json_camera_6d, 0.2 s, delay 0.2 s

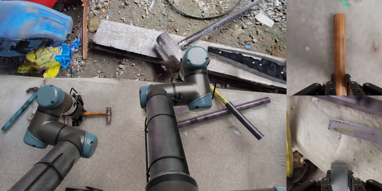R 181 -37 911, 6 26 96, -85 52 -9, 33. L -274 83 918, 6 26 96, -3 -96 26, 20. Camera 911, -6 -25 -97
{"right": {"position": [0.181, -0.037, 0.911], "rotation": [0.526, 0.813, -0.249, -0.848, 0.523, -0.086], "gripper": 0.033}, "left": {"position": [-0.274, 0.083, 0.918], "rotation": [-0.998, 0.046, 0.047, -0.032, -0.964, 0.264], "gripper": 0.020}}

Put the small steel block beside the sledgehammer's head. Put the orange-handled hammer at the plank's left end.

{"right": {"position": [0.178, -0.048, 0.871], "rotation": [0.526, 0.813, -0.249, -0.848, 0.522, -0.085], "gripper": 0.000}, "left": {"position": [-0.276, 0.072, 0.877], "rotation": [-0.998, 0.047, 0.047, -0.033, -0.966, 0.258], "gripper": 0.000}}
